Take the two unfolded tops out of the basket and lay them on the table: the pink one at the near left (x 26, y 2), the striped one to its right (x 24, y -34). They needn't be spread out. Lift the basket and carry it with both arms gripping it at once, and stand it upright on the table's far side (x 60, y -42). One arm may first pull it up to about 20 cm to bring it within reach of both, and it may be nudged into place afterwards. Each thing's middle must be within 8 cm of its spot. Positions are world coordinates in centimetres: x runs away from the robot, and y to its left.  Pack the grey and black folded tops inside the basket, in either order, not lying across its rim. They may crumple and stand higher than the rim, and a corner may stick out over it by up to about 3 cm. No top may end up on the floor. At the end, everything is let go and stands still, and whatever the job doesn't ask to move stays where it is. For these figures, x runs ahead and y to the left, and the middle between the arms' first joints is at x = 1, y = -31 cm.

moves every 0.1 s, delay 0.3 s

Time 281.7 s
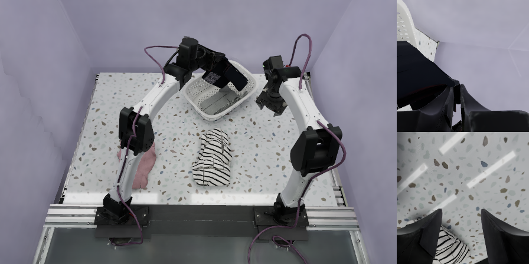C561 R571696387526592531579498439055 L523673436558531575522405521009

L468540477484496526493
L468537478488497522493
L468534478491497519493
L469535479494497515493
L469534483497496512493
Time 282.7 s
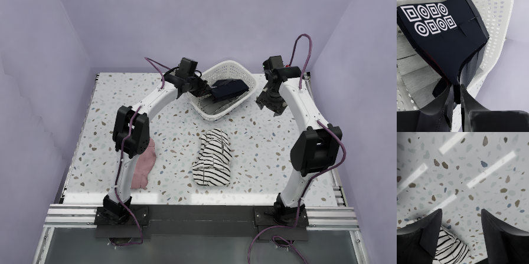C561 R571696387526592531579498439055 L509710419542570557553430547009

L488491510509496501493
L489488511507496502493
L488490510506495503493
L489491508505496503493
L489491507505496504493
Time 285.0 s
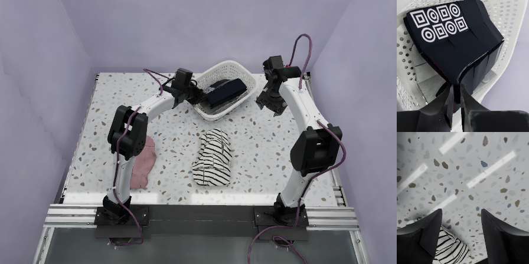C561 R571696387526592531579498439055 L507715418544566561552426543009

L491494505503496503493
L491495505503496503527
L491494505503496503527
L491494505503496503524
L492495504503496503500
L493495503502497503500
L494495502502497503500
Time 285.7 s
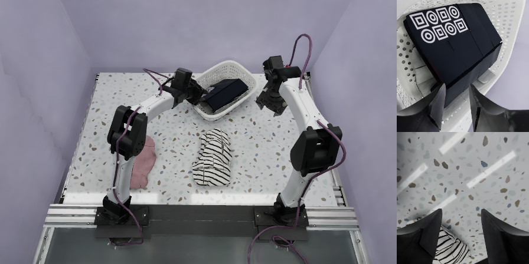C561 R571696387526592531579498439055 L506715419543566562551426543034

L494495502502497503500
L491483497502497503506
L488471492502497503506
L482450479502497503517
L476436469501497503513
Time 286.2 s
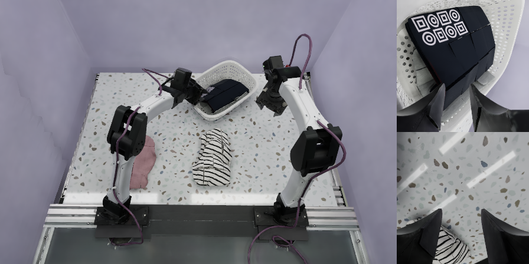C561 R571696387526592531579498439055 L505714420542565563551426543036

L467436455499498504523
L461443446498498504514
L457460437496498506523
L457472434494498506514
L464484443493498506517
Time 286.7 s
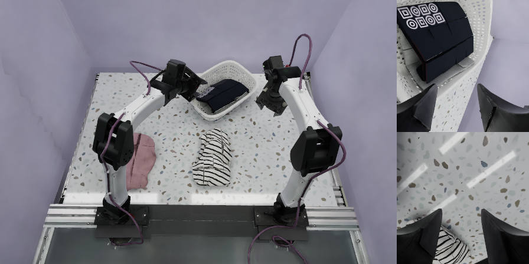C561 R571696387526592531579498439055 L499688410544559568549421538066

L470491454493499506508
L480504472493499506506
L487516484492499506500
L493522491492500506500
L495522494493500506500
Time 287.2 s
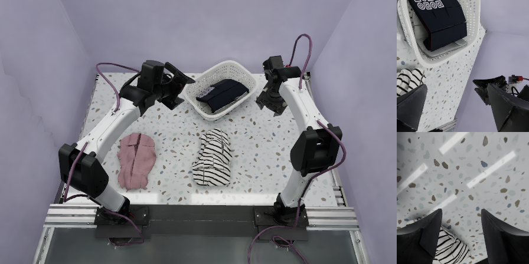C561 R571696387526592531579498439055 L487672391542558569548421537086

L496519495494500505500
L496517496495499504500
L496517497495499504500
L496516497495499504500
L497514497496499504500
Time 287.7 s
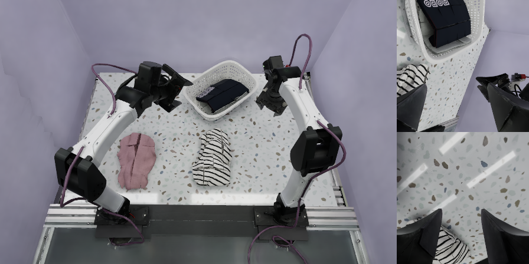C561 R571696387526592531579498439055 L486673389542561568549422539086

L497514497496499504500
L497514497496499504500
L496514497496499504500
L496514497496499504500
L497513498496499504500
L497511498496499503500
L497510498497500503500
L498510499497500503500
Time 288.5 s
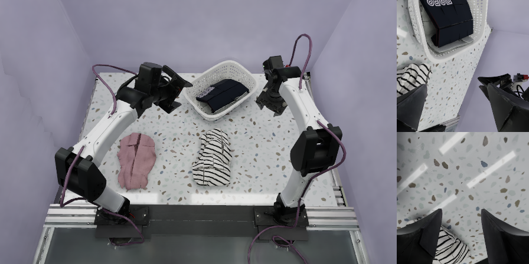C561 R571696387526592531579498439055 L485674389541562567550423540086

L497510499497499503500
L497510499497499503500
L497510499497499503500
L497510499497499503500
L497510499497499503500
L498509499497499503500
L498508500498500502500
L499506501
L499505501
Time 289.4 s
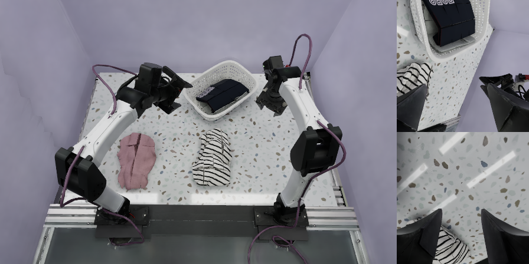C561 R571696387526592531579498439055 L485675388541563566551424542086

L500505502
L500505502
L500505502
L500505502
L500505502
L499505502
L499505501
L500503501
L499502501
L499502501
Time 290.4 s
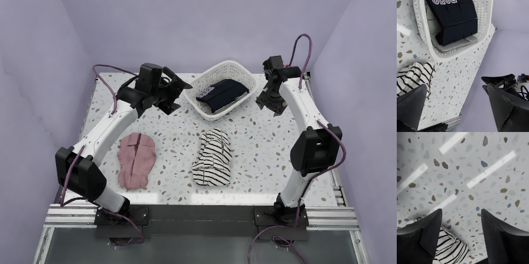C561 R571696387526592531579498439055 L485676388540564565552425542086

hold
